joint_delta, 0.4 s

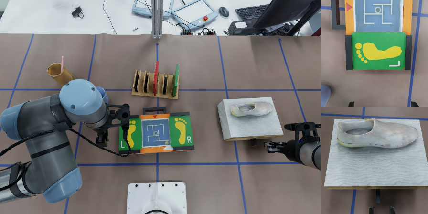R joints 17 -123 132 -52 85 74, 270 -473 150, 29 1 -96, 4 -100 0, 28. L joints -29 -120 -122 -64 -108 19, 334 193 196, -1 11 -99, -100 -5 0, 88. Camera 191 -3 820, 35 -2 -94, -2 -100 2

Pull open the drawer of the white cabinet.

R501525467509501499501
